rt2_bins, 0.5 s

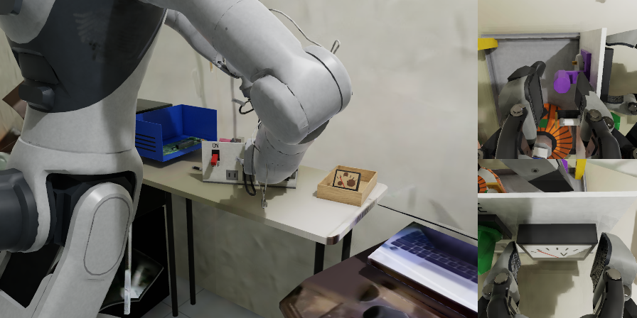R 377 -198 66, 81 43 -40, 47 -89 -1, 77. L 423 -175 118, 20 -37 -91, -89 -46 0, 27. Camera -517 -756 445, 75 58 -32, 61 -79 0

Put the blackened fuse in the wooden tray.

0 106 117 167 113 139 151 114 118 161 155 123 128 139 195
